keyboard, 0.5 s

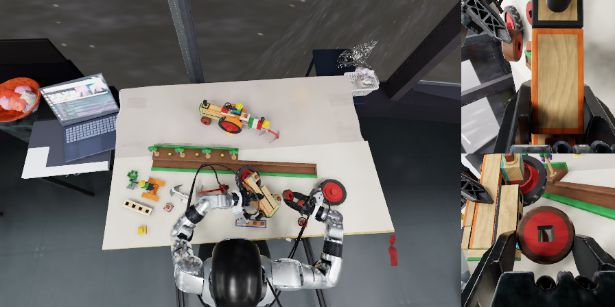R 217 930 183, -81 26 53, 58 47 66, 51. L 93 919 179, 84 53 16, -54 84 3, 31. Camera 1031, -2 93 37, 100 2 0

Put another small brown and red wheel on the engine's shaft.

R> a12 r6 s5 i1 q1 j7 x13 L> x14
